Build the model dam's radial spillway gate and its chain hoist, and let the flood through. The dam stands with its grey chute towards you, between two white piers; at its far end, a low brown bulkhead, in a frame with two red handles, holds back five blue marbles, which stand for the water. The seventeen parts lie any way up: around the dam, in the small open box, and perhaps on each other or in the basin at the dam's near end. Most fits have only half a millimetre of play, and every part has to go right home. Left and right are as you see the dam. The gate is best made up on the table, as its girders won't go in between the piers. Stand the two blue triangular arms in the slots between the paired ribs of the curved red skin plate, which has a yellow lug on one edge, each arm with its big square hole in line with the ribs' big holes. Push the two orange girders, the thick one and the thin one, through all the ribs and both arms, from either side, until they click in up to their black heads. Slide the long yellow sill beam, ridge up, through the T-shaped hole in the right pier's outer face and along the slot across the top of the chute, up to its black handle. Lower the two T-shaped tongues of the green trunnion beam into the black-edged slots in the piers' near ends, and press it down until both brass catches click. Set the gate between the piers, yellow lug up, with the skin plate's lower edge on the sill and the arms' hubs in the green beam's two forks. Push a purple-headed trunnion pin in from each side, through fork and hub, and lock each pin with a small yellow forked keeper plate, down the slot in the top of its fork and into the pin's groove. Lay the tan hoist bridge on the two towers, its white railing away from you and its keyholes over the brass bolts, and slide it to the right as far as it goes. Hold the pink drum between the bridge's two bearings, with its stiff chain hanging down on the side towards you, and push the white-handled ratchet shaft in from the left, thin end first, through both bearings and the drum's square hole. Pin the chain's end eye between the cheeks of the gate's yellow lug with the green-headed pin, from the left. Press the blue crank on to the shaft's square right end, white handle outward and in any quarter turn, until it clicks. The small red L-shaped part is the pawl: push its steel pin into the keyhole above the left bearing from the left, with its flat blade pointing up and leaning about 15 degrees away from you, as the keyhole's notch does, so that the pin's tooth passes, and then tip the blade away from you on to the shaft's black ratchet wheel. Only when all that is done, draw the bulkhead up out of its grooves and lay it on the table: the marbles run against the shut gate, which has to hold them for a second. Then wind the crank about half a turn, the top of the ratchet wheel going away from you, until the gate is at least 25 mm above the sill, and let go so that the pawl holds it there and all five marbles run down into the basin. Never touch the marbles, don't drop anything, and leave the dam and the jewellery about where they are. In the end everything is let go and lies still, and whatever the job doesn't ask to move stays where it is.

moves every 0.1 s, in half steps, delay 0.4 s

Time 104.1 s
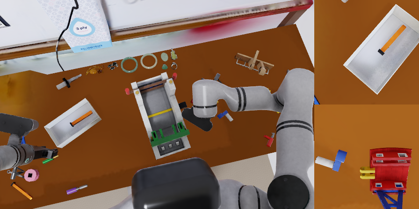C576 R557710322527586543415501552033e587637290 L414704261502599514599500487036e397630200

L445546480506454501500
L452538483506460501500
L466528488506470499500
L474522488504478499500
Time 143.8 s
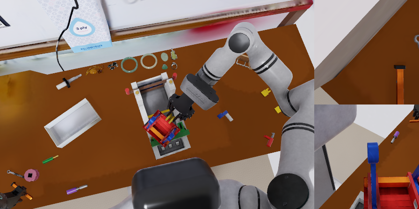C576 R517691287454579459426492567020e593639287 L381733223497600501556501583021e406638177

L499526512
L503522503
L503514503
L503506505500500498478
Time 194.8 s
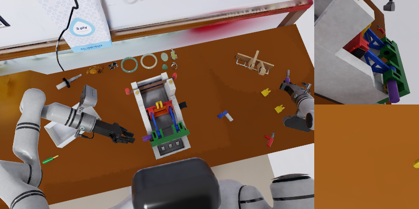C576 R641738334515576563403499524016e623651235 L484709273583550476523429433024e422654242

R424474463503442488490
R441476469502454490490
R453476479504464493490
R438478476508456493490
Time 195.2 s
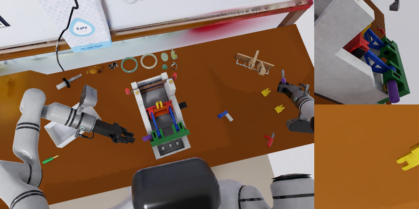C576 R632732331505576565400504502016e627644231 L484709273583550476523429433024e422654242

R418484461509450496490e474552431
R401488449511442496490
R395486448516436493490
R394482452522438495490
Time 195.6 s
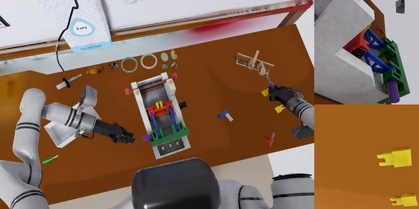C576 R619727325488575565408515465016e631634229 L484709273583550476523429433024e422654242

R394480452526438495490
R394478452530438494490
R397476455534440495490
R397476455537442498490e460550487
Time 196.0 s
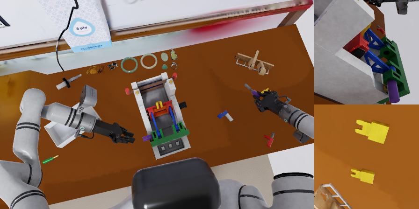C576 R600723315463570562435528430016e626643217 L484709273583550476523429433024e422654242

R397476455539444498490e459550493
R399480457541448499490
R404478460541452501490
R418478465536460502490
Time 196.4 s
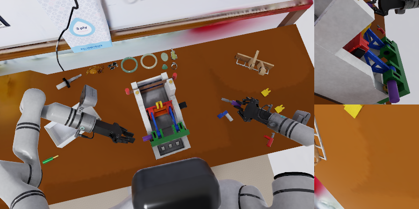C576 R578719305440559554475551417016e620651213 L484709273583550476523429433024e422654242

R425480469534466503490
R438486476528472504490
R447488480523478505490
R460492485516488503490e476520499
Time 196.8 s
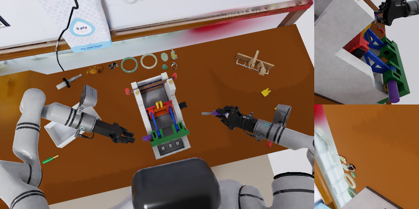C576 R559715296422545543506574433016e613659212 L484709273583550476523429433024e422654242

R468496489505496503490e477514491
R483498494
R494498499
hold
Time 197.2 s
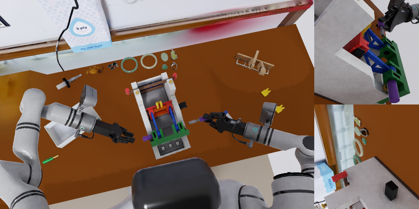C576 R547712291414536536516586451016e609663213 L484709273583550476523429433024e422654242

hold
hold
hold
R498502502500498498490
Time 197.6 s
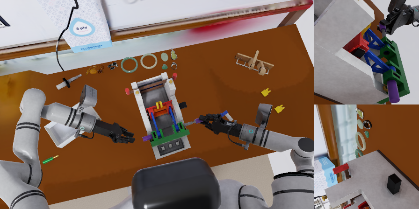C576 R544711290413535536516587453016e607664212 L484709273583550476523429433024e422654242

R496502501
R494500499
R495500497
R493500496
R493502496
R493502496
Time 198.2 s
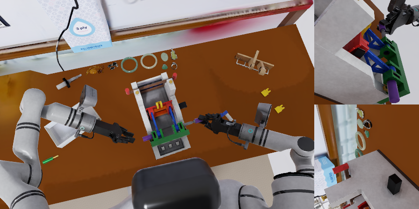C576 R544711290413535535517587453016e607664213 L484709273583550476523429433024e422654242

R492500498
R490500498
R490500498
R489500495
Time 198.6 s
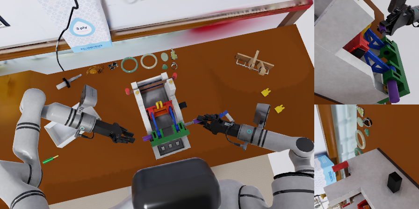C576 R542712290413535535517587453016e607664212 L484709273583550476523429433024e422654242

R489500495
R488500497
R488500497
R487500495
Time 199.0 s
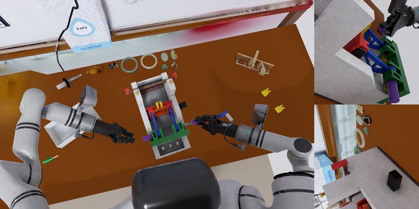C576 R541712289413536535517587453016e606664211 L484709273583550476523429433024e422654242

R487500495
R492500498
hold
hold
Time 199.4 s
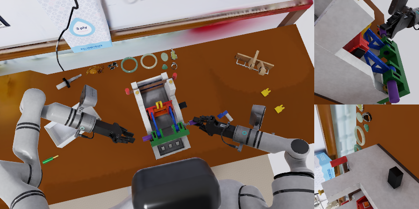C576 R538712288413536535517587453016e605665210 L484709273583550476523429433024e422654242

hold
R492500498
R487500495
R485498495
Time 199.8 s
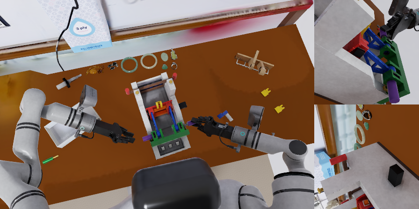C576 R537712288413536535517587453016e604665210 L484709273583550476523429433024e422654242

R487500495
R490500498
R492500498
R494500499
R494498499
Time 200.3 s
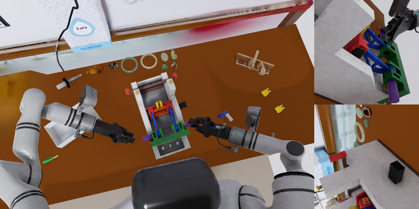C576 R535712287413536535517587453016e603665209 L484709273583550476523429433024e422654242

R494498499
R491498496
R490500498
R496500499
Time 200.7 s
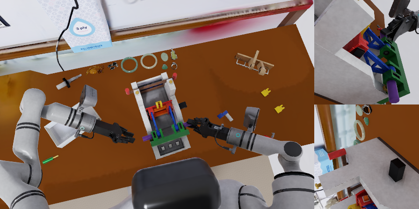C576 R533712287413536535517587453016e602665208 L484709273583550476523429433024e422654242

hold
R496498499
R496498499
hold
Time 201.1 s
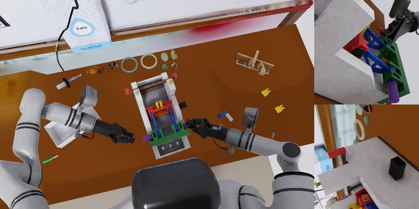C576 R532712286413536535517587453016e602665208 L484709273583550476523429433024e422654242

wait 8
R496498499500500500514
R496498499500500500509
R498500500500500500507
R502502500
hold
hold
hold
hold
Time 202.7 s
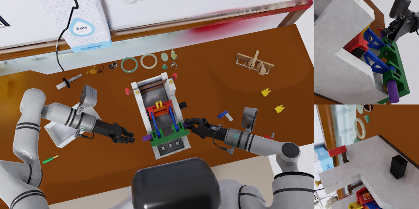C576 R532711286413536535517587453025e602665207 L484709273583550476523429433024e422654242

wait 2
R518494494
R534488487
R553496491496502491500
R562506497492504482500
R586518509489508467513
R607530515486510454513
R620536520483512447509
R620538520483510445500e554454526
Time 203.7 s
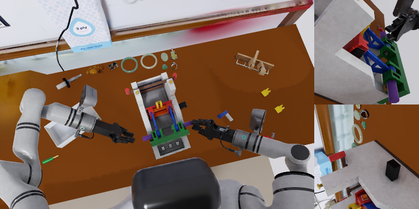C576 R539710285415540536519585451025e606662206 L484709273583550476523429433024e422654242

R622536523483510445500e549462539
R620534522483510445500
R622534523483508445500
R620534522483508447500
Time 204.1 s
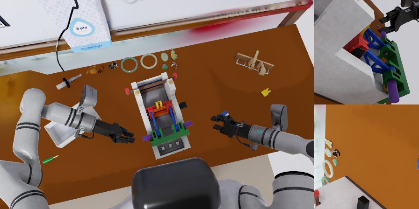C576 R561717288436568535538568438037e616653208 L484709273583550476523429433024e422654242

R614530523485510449500
R605526523486508452500
R592522520489508459500
R582520520490508463500
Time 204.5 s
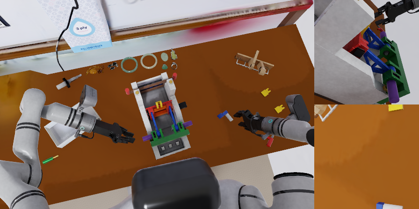C576 R586724293470591529552541425037e624647218 L484709273583550476523429433024e422654242

R566518515490506469500
R554514516491504475500
R541510509494504482500
R531508509497504485500
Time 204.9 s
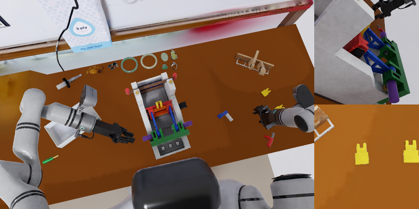C576 R607730296503598520555515418037e626646232 L484709273583550476523429433024e422654242

R516506501498502491500
hold
hold
hold
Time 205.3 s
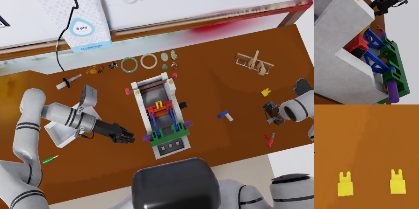C576 R617733299520597515553502415037e625648240 L484709273583550476523429433024e422654242

R518500510
R534500522498502500500
R545504530498502500500
R543510530
R527518518
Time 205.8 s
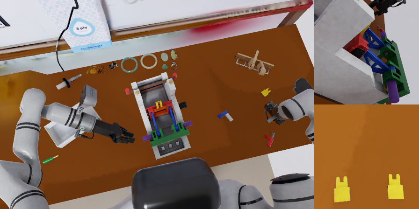C576 R619734299522597514553500415037e624648241 L484709273583550476523429433024e422654242

R512524511
R501520504
R500510502
R500504502500500500463
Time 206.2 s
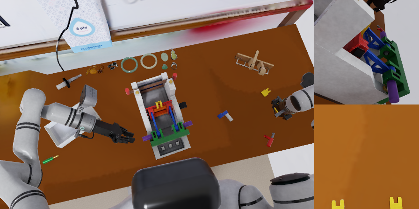C576 R627736304522597512553499415037e624647244 L484709273583550476523429433024e422654242

R500502500498500500463
R500500502500500500476
R500500500500500500478
R500500500500500500478
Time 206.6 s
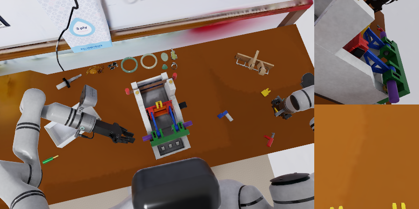C576 R628739305522597512552499415031e624648245 L484709273583550476523429433024e422654242

R500500500500500500478
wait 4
R500486500
R500472500
R480456498494502509490
R461450491490504516490
R434446494487504524490
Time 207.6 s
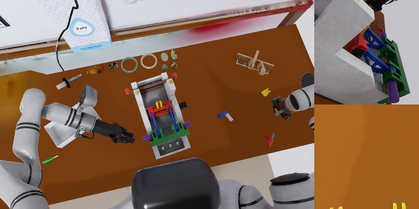C576 R628738305522597512552498415023e624648246 L484709273583550476523429433024e422654242

R418448484481506531490
R405450485480506536490
R403452483478508536490
R401454482479506538490
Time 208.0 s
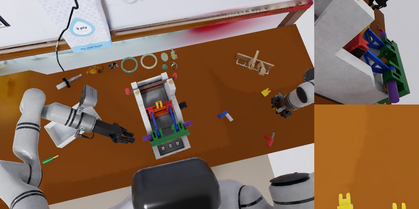C576 R622730303514599506551498414023e625644248 L484709273583550476523429433024e422654242

R400456482479506538490
R398458480479506538490
R394458481481506541490
R394462479480506543490
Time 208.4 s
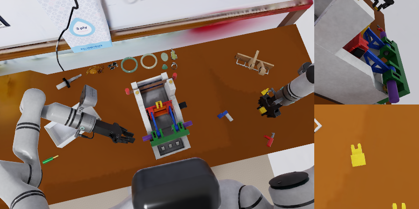C576 R605722300492599493547497412023e624642255 L484709273583550476523429433024e422654242

R395464477480506543490
R393464476480506543490
R393464476482506543490
R393466476482506543490
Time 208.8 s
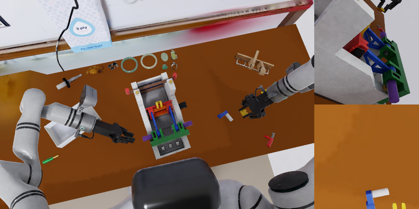C576 R584713296464591480544498410023e620642261 L484709273583550476523429433024e422654242

R393468476482506543490
R398470478485506542490
R404472479487506540490
R416478481488508534490
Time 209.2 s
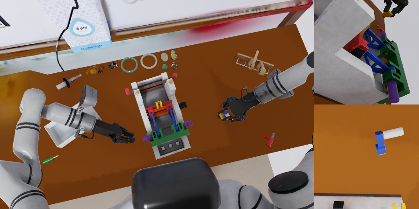C576 R559705291434569470540498408023e615649263 L484709273583550476523429433024e422654242

R426480484489506530490
R439486487492506525490
R447490490493504521490
R467502493495502515490
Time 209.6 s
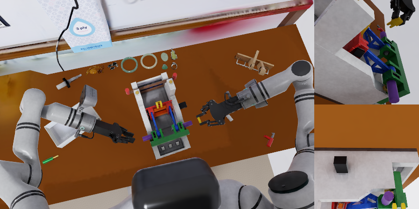C576 R539699286417545467536500407023e608658261 L484709273583550476523429433024e422654242

R480512496496502507490
R492510498
R498504500
hold
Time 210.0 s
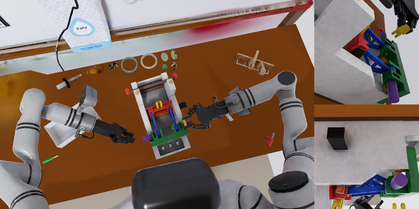C576 R528697283410528468533501406023e603664258 L484709273583550476523429433024e422654242

hold
R500502500
R500504502
R500508500
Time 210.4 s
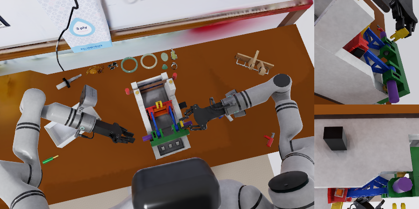C576 R526698283409526469533500405023e601665258 L484709273583550476523429433024e422654242

R500508500
R500508500
R500506500
R500506500
R500508502
R498508500
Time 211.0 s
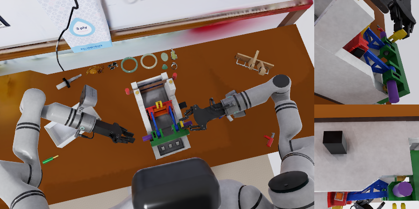C576 R526700283409526469532500405023e601665258 L484709273583550476523429433024e422654242

R500508500
R500510500
R500512500
R500510500
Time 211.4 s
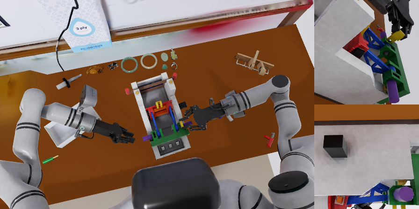C576 R526701283409526469532500405023e601665259 L484709273583550476523429433024e422654242

R500504500
hold
hold
hold
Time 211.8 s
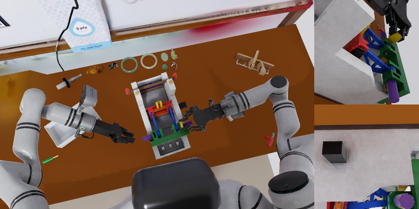C576 R526703283409526469532500405023e600665259 L484709273583550476523429433024e422654242

R500504500
R500506500
R500506500
R500506500
R500506500
R500506500
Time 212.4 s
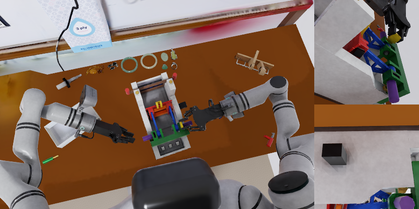C576 R526703283409526469533500405023e600665260 L484709273583550476523429433024e422654242

R500504502
R500504500
R500504500
R500504500
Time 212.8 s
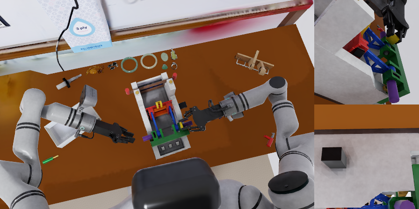C576 R526705283409526469533500405023e599665260 L484709273583550476523429433024e422654242

R500504500
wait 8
R500504500500500498514
R500504500500500498509
R500504500500500498507
R500494500
R500494500
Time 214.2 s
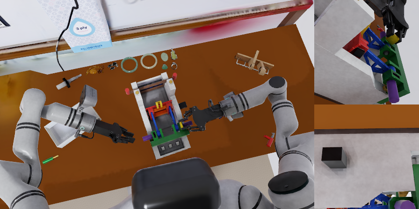C576 R526705283409526468533500405024e599665260 L484709273583550476523429433024e422654242

R500496500
hold
hold
hold
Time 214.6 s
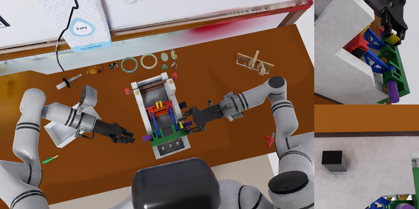C576 R526706283409527469533500405032e599665260 L484709273583550476523429433024e422654242

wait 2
R519494506
R536490512
R558504525509500486500
R573516530518500473500
R592532539527500459505
R604542541532498448505
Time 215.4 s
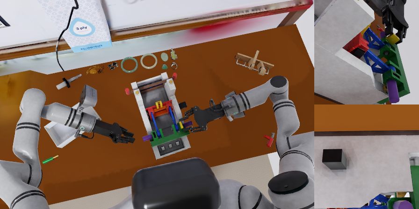C576 R529704284409527468533500406032e601664261 L484709273583550476523429433024e422654242

R609546545533496444500
R611548543533496444500
R609546543531494443500e526480485
R609544543531492443500e519486488
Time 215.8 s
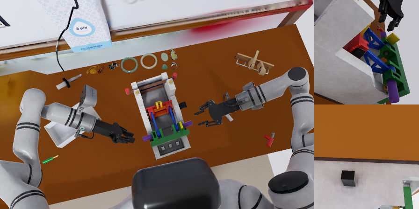C576 R544708290418550473534507406035e608658261 L484709273583550476523429433024e422654242

R607542544529492445500
R609544543527492442500
R604540541527490444500
R596536540524490448500
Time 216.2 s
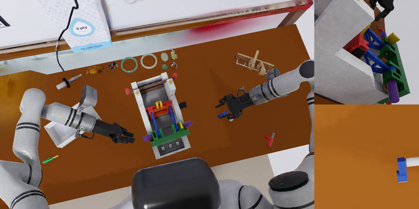C576 R566718299446583486542513410036e616652258 L484709273583550476523429433024e422654242

R584530535519492453500
R573526532517492459500
R559522529514492466500
R548520523510494474500
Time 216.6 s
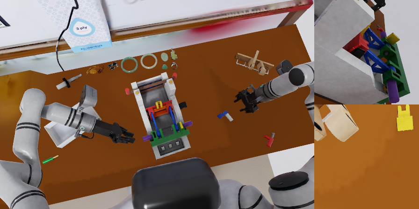C576 R588726307484599502553510416036e618649257 L484709273583550476523429433024e422654242

R535514520509496479500
R526512514506498483500
R510506508502498492500
R501502504
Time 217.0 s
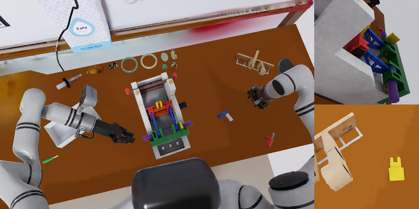C576 R603732313512599512559503419036e618650257 L484709273583550476523429433024e422654242

hold
hold
hold
hold
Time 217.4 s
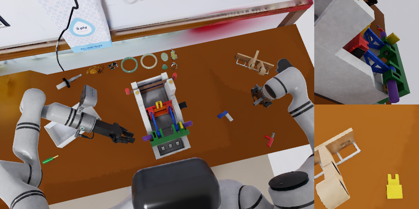C576 R608733315521597515560500420036e617651258 L484709273583550476523429433024e422654242

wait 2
R516500512
R531500525500500498500
R540506531499502496500
R538512531
R524520520
R512524509
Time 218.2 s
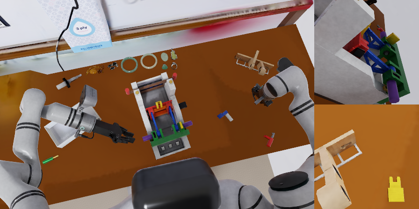C576 R610734317521597515561500421036e617650258 L484709273583550476523429433024e422654242

R502522502
R500514500
R498506500500500500464
R498502498500500500464
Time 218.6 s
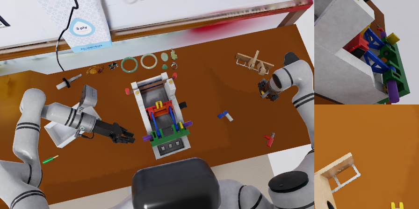C576 R616736322522596515560498420036e616649261 L484709273583550476523429433024e422654242

R498502498498500500477
R500502498498500500478
R498502498500500500478
hold
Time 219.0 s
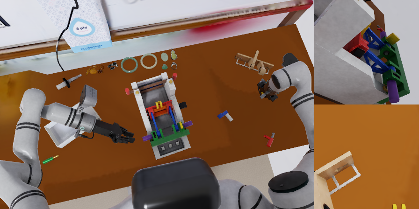C576 R617739323522596515560499420024e615650261 L484709273583550476523429433024e422654242

hold
hold
hold
hold
